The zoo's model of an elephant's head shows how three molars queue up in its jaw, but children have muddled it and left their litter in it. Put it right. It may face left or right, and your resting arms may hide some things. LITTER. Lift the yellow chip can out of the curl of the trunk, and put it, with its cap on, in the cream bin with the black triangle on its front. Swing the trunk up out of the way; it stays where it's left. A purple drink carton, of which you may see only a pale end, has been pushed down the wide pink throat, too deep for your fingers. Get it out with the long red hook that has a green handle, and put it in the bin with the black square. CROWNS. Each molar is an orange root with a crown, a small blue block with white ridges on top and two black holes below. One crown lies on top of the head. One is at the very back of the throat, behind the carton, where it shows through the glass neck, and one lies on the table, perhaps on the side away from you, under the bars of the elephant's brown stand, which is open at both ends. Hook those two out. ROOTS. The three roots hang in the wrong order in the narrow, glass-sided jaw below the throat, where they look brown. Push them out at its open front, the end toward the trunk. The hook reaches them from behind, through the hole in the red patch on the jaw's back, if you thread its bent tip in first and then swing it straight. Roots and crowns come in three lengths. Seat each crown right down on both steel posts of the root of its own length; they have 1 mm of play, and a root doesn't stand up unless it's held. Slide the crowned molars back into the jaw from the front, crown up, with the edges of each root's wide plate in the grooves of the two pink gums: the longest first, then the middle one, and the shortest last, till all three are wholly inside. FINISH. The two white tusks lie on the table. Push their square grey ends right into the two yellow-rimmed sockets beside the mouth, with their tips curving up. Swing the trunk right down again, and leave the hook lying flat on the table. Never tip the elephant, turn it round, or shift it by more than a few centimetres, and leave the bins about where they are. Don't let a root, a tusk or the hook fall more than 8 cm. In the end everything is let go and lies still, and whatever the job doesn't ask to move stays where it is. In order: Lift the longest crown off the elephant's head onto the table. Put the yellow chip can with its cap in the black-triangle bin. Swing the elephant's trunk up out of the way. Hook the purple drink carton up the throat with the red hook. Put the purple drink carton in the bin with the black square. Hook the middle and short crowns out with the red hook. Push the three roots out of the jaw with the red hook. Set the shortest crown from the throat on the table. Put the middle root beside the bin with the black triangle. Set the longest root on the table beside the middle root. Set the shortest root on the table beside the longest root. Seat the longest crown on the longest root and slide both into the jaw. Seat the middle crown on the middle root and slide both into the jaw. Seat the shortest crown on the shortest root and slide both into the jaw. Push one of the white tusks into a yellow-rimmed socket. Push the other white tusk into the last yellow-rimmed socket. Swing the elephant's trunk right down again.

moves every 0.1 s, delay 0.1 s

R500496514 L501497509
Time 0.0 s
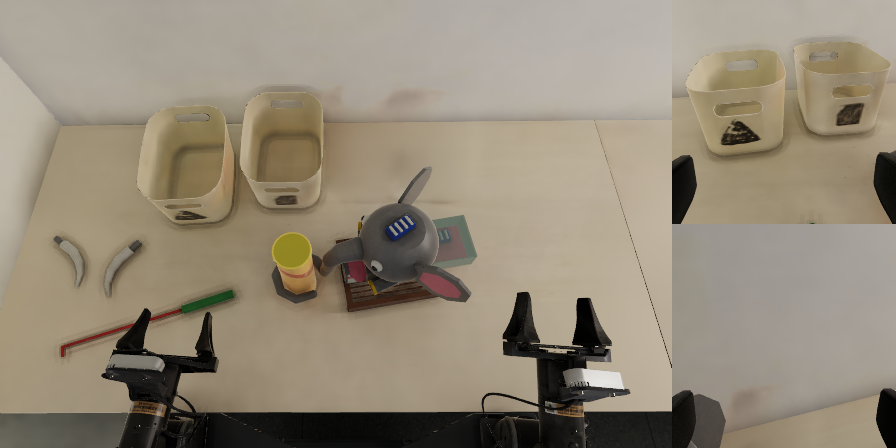C565 R580658292506481598597526499096 L434678293502519598600508496096

R500491529 L501495518
R500485538 L501491525
R499482529504500499500 L501491520
R495478529504499498478 L503490522
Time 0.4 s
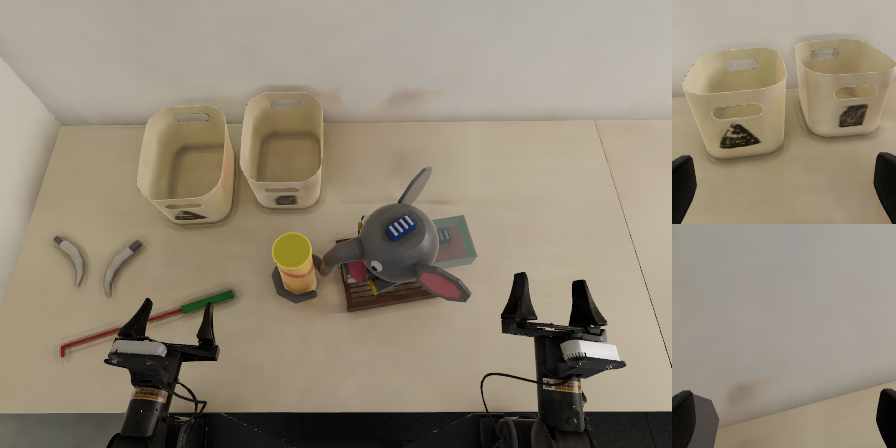C565 R580658300506486599596527498096 L434678298502521598600508496096

R493480534502499497478 L504490525
R493482534501500497490 L505488526
R488487525496496495500 L507485530502501499500
R483492516490492492500 L509486534
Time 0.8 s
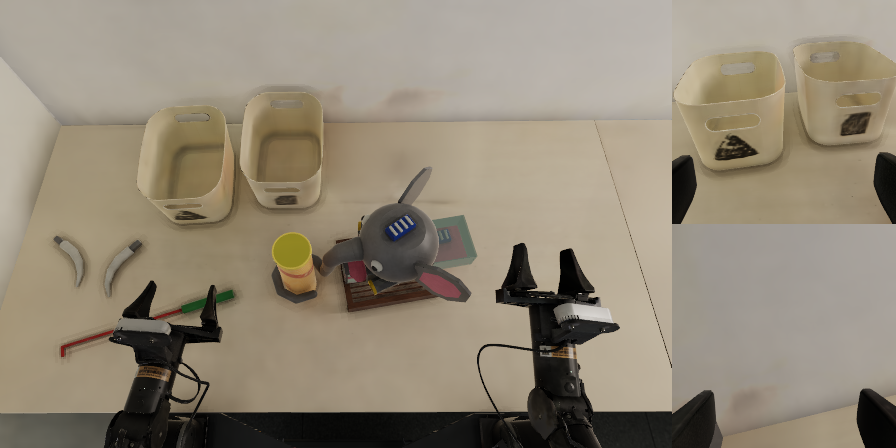C565 R578654311503487599597525500074 L435677305503522597600508495096

R476499511485489490500 L514493525498504500500
R472505508481488489500 L518499514495507501500
R471505506481489488500 L522504504492510501500
R470504506482488488500 L526508499490512501500
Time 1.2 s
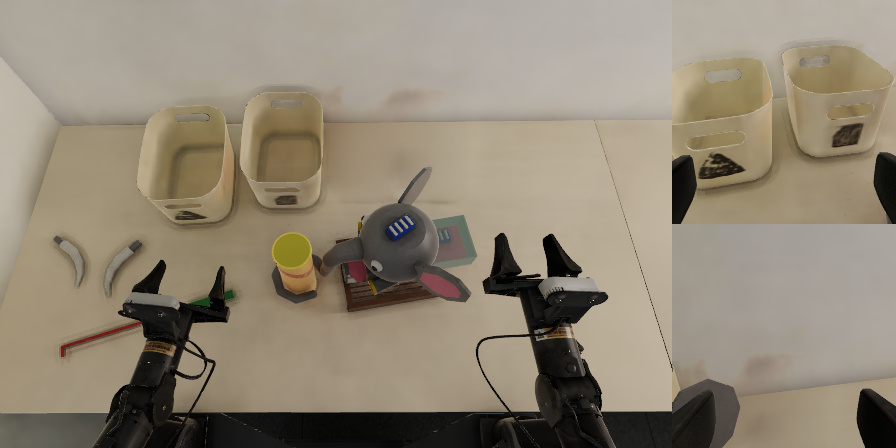C565 R571655315492505600598518507074 L439675312507525597599509490096

R469503505482488488500 L528508495490513501500
R469504505481488489500 L529507492490513501500
R470506506481488489500 L529502490490513501500
R470507506481488489500 L529496489490512501500
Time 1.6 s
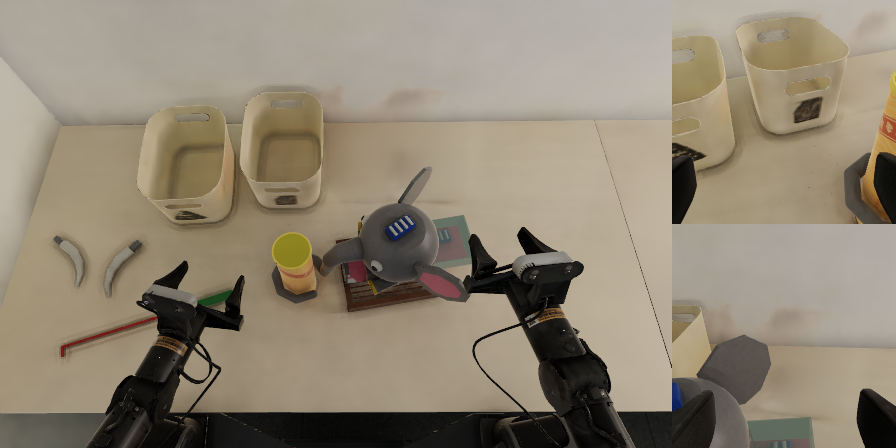C565 R561656316479527594598509519074 L448678310520536591596509475096

R471507506481489489500 L528492489490512501500
R471507506481489489500 L528490490490511501500
R471506505481488489500 L527489491490511501500
R471506505481488489500 L527489492489510501500
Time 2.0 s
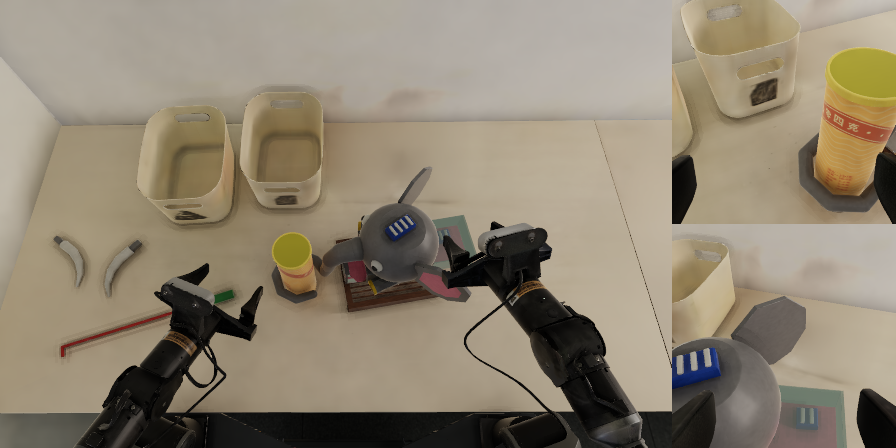C565 R551658318472550582595503530074 L457677307531547582592507461096

R470506505481487489500 L527491498488509503500
R470507504481487489500 L527497503487508504500
R471506504482488490500 L526502507487506505500
R474505503484489491500 L524504508488505505500
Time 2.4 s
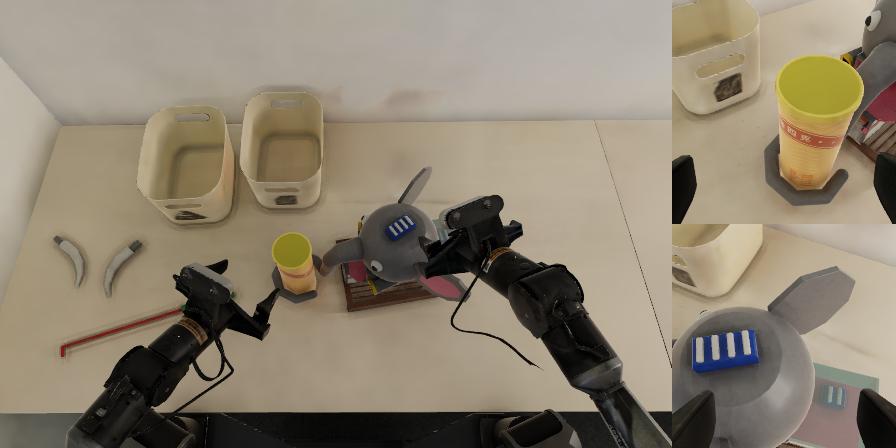C565 R542661321470571563590500543074 L466674306537558573587505451096

R480504502487491493500 L519504508490504504500
R484503502490493495500 L515504507493503503500
R487502502492494496500 L513505506494502503500
R488501502494495497500 L512505505495502502500
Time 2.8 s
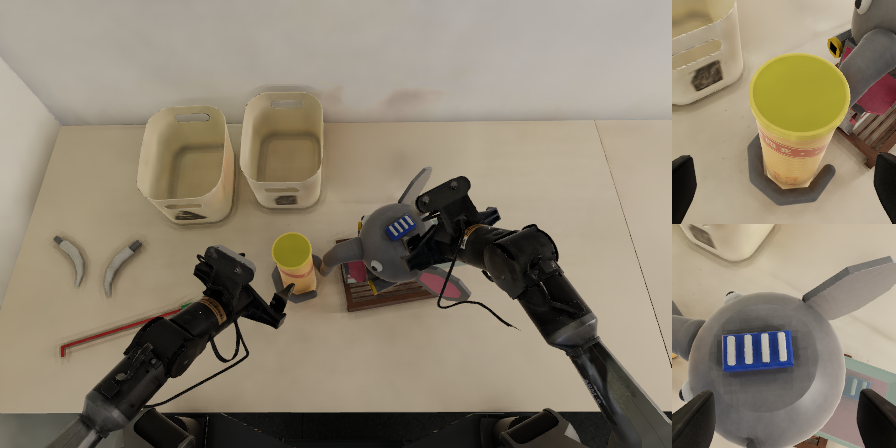C565 R535663322471582549586501551074 L471676309536567564585505447096

R490500501495495497500 L511503505495501502500
R490500501495496497500 L510503505496502502500
R491500502495496497500 L509503505496502502500
R491500502495496498500 L509503505497502502500
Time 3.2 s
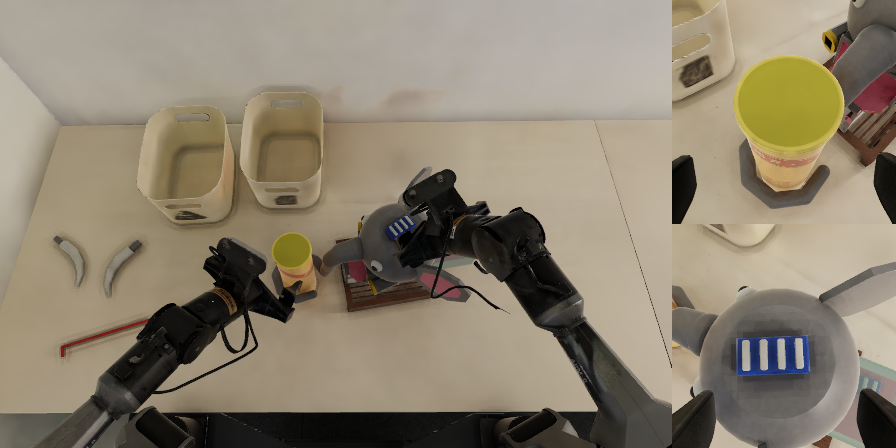C565 R533663322472586542584502554074 L474677311535571561584504446096

R493500501497497498500 L508502503497501501500
R495499501499497499500 L506501501
R496499501 L504500500
R498498501 L503500500
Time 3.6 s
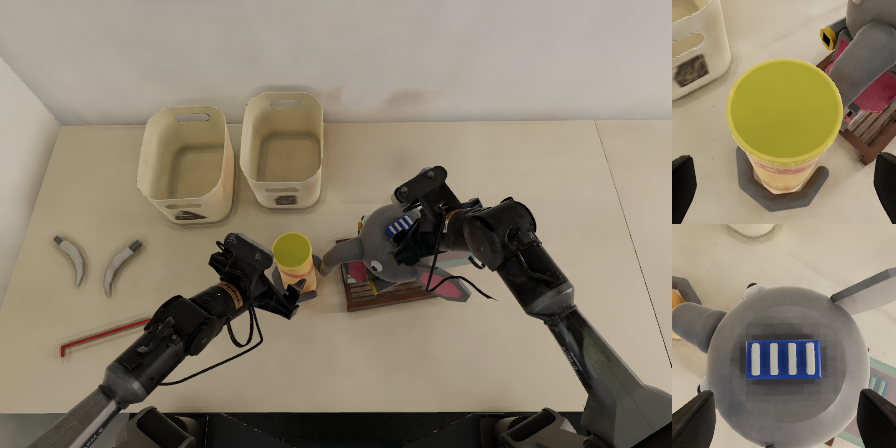C565 R531664322472588538583502556074 L475678312535573559583505445096

R498498501 L503500500
R498498501 L503500501
R498499501 L502500500
hold
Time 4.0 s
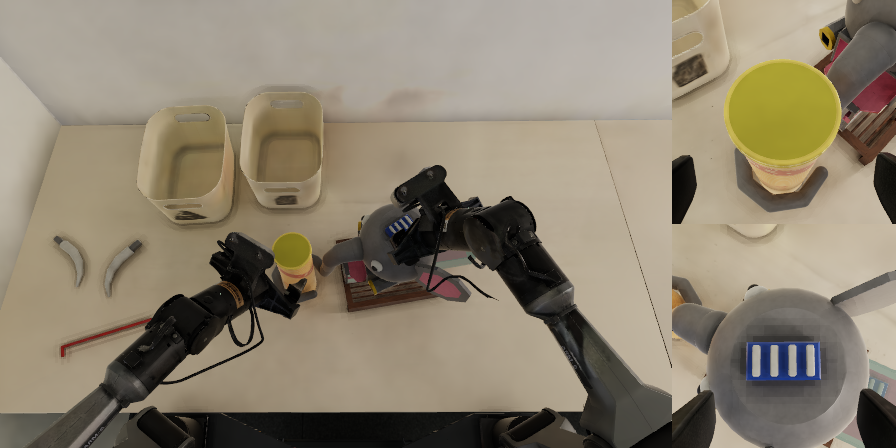C565 R531663322472588538582502557074 L476678312535573559583504445096

hold
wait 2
R497506504500500500493 L505508508
R495511507500501500493 L508514513
R494513509 L510515517502500499500
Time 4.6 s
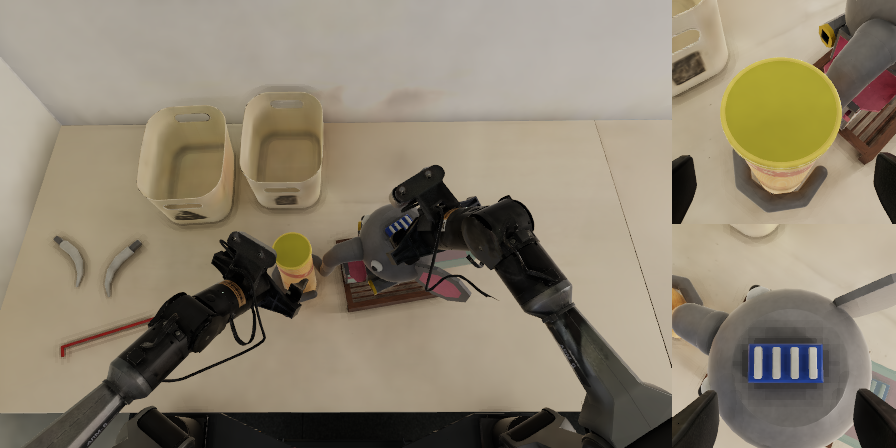C565 R530664323472588537582502557069 L476680313534574557583504445096

R496510508 L507508513503500499500
R497510506 L506506511
R498510506 L504508509
R498510506 L504508509
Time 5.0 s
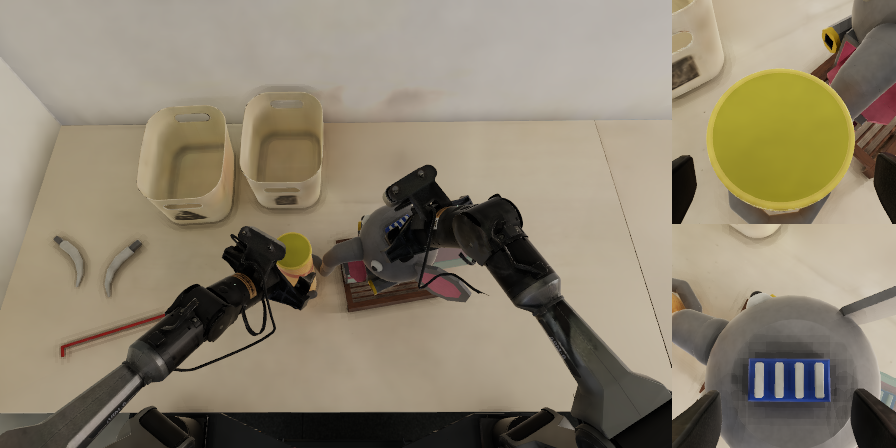C565 R528667324472588537582502557068 L479684316535574558584503445096

R498510505 L504507509
R498509505 L503506508
R498508504 L503505508
R499508505 L503504508503501499500
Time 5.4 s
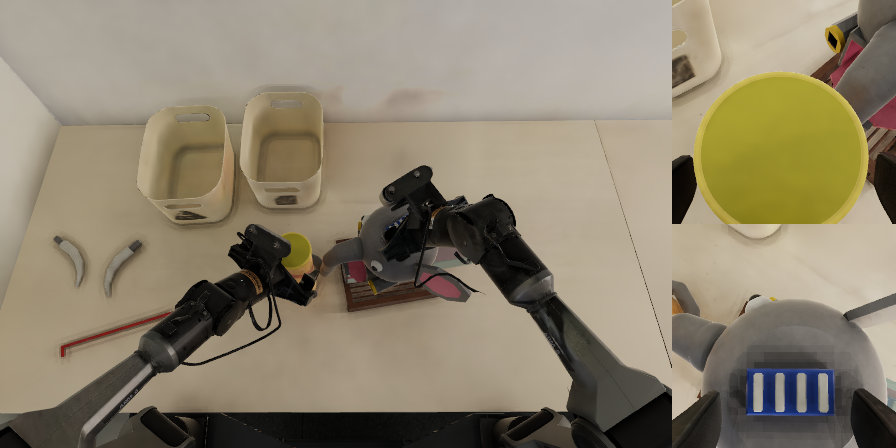C565 R527669326472588537582502557068 L480687319535574557584503445096

R499508504 L503503508
R500506503 L501501506
R500505502 L499501503
R501504502 L498500502
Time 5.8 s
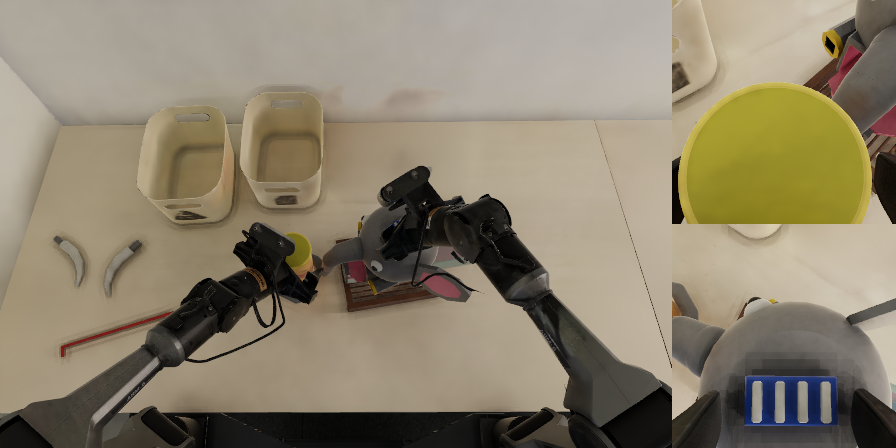C565 R527670326472588537582502557068 L482688320536573558583503444096

R501503502 L498500502
R501503502 L498501502
R501503502 L498500502
R501503502 L498501501
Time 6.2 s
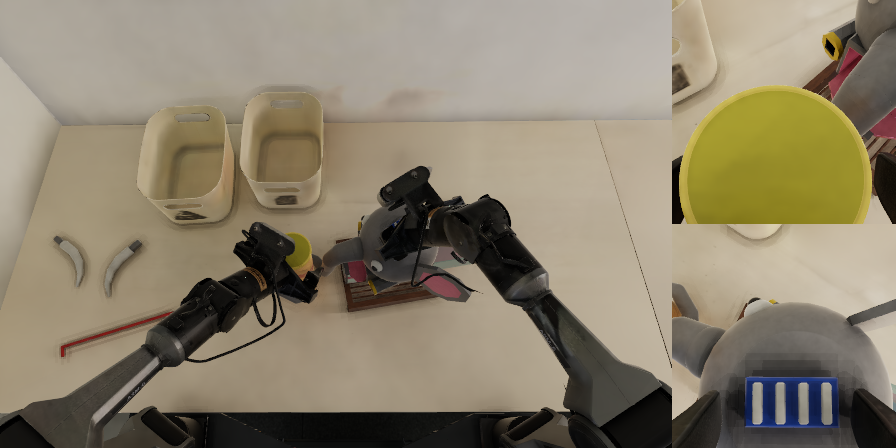C565 R527671326471588537582502557068 L482688320537572559583503444096

R501502501 L498501500
hold
hold
hold
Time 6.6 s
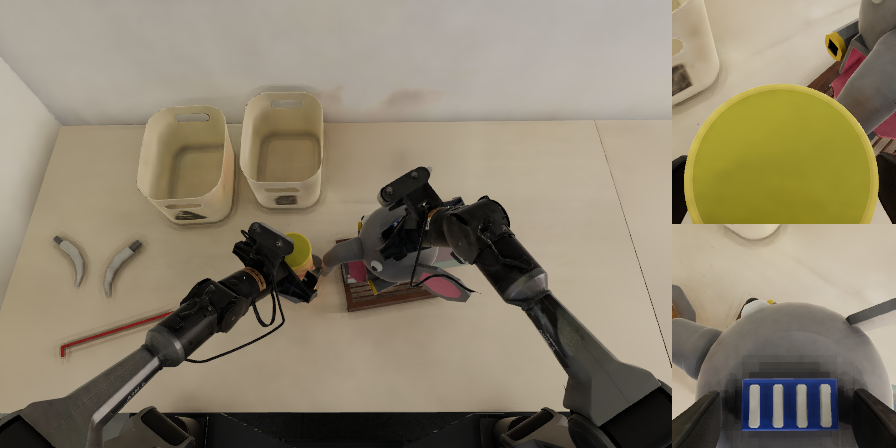C565 R527671327472588538582502556068 L482688321536572559583503445096

hold
R500500500500500500475 L500500500500500500465
R500500500500500500475 L500500500500500500465
R500500500500500500488 L500500500500500500480
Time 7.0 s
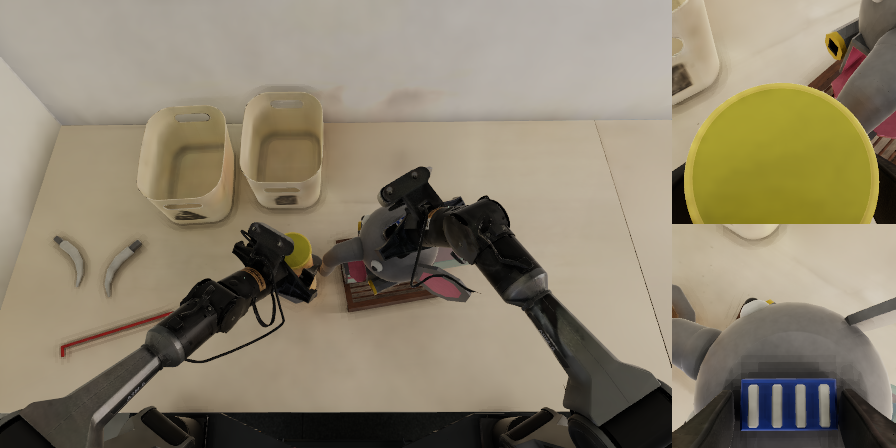C565 R527671327472588538583502556052 L482688321536572559583503445073

R500500500500500500495 L500500500500500500494
R500500500500500500495 L500499500500500500494
R500500500500500500495 L500499500500500500494
R497491492500501501505 L500485500500500500504
R494482484501501502500 L500470500
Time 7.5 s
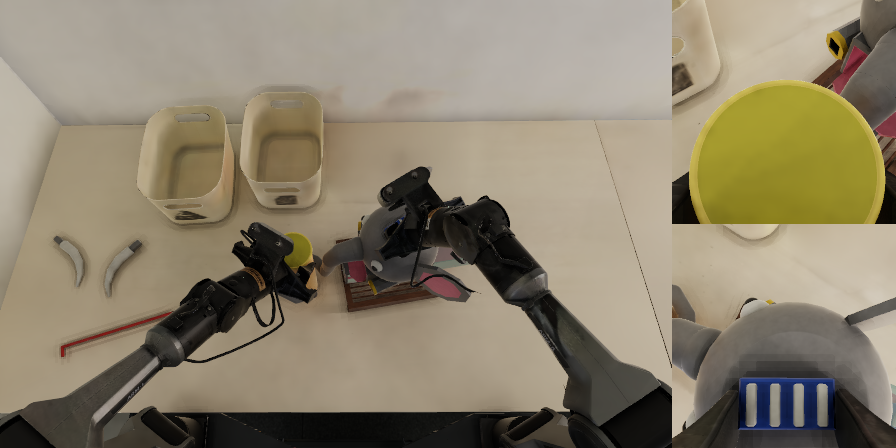C565 R527671327472588538583502556048 L481688321536573559583504445066

R491479475501502503500 L500457500
R490479469501502503500 L500448500
R492488469501502503500 L500446500
R494497471501502503500 L500446500
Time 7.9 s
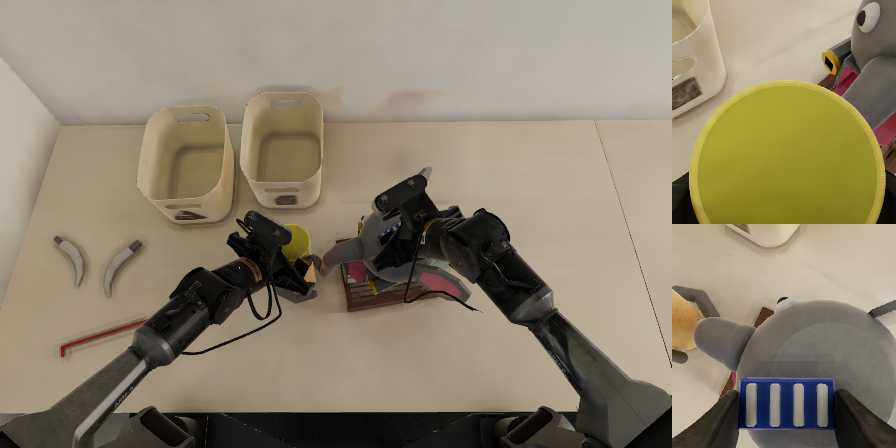C565 R523666320470586540583504555048 L481678321535574558583504444066

R494502473501502502500 L500446499
R495500482502501502500 L499457499
R493501484502501503500 L496458501
R492504483503500503500 L494455503
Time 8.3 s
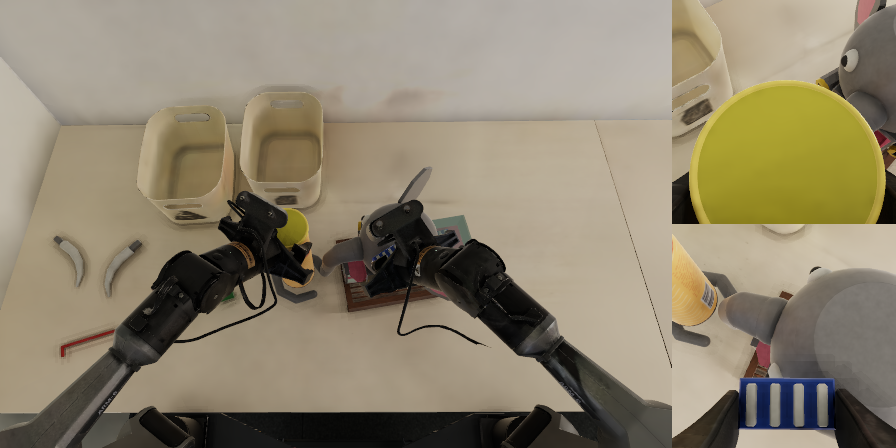C565 R521667311469586540584505554048 L481664321535574558583504444066

R491507481503500504500 L492449505
R493504486502500503500 L495460503
R493505488502500503500 L486472510501496498500
R491507486503500503500 L477481518500492499500
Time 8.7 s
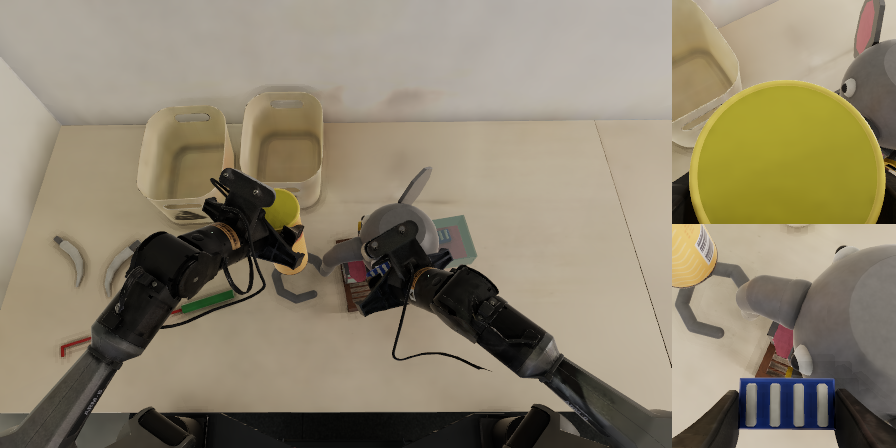C565 R518671305467585542584506554048 L478651323535573559584504446066

R490511484503500503500 L470482524500489499500
R492506489502500503500 L479485518501492499500
R492507491502500502500 L478489519501492498500
R490510490 L475492522501491498500
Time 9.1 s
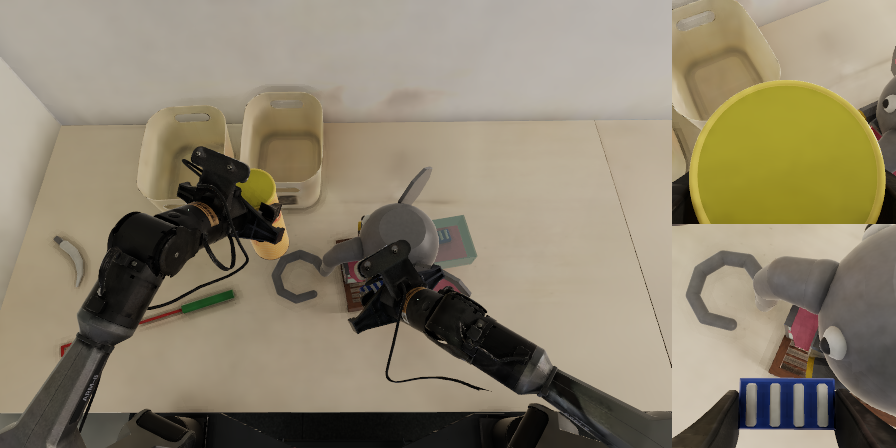C565 R515675301466584543584506554048 L469648330528573562589505455066

R489514489 L470493527501490498500
R492511492502500502500 L477493521501492499500
R491513493 L477492521501493499500
R490516493501499500500 L474492523501492498500
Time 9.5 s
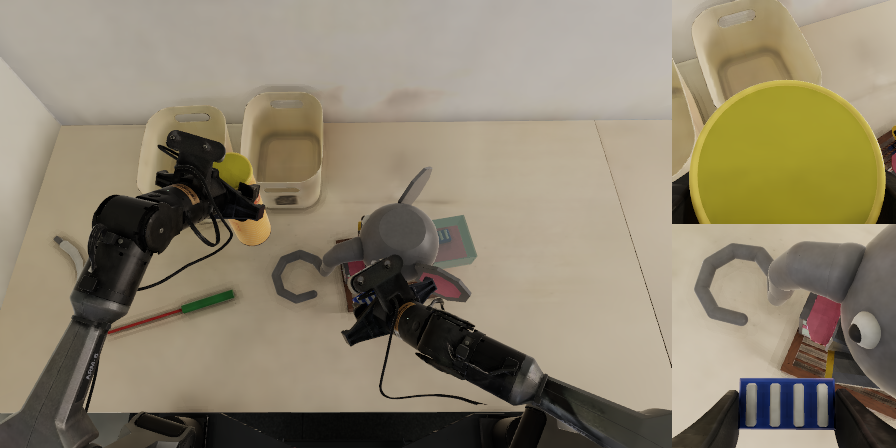C565 R513680297465582544584506555048 L460648337521574564594504465066

R488519492 L469492527502490498500
R491515495 L476492521502492499500
R491515495 L477492521502492499500
R490517494500500499500 L474491524502492499500
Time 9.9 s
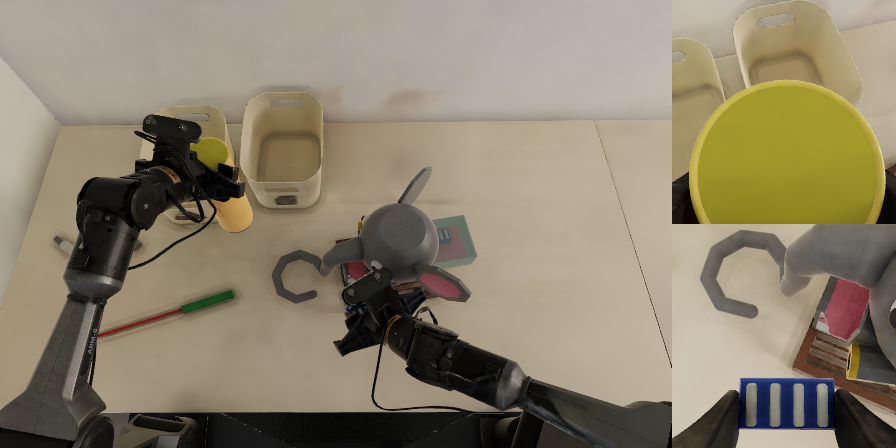C565 R509686295465582544583506555048 L450649346514574565597504475066

R488521493 L468491528502490499500
R491516495 L475492521502492499500
R492516496499500499500 L475492521502492499500
R491518496 L472491523502491499500
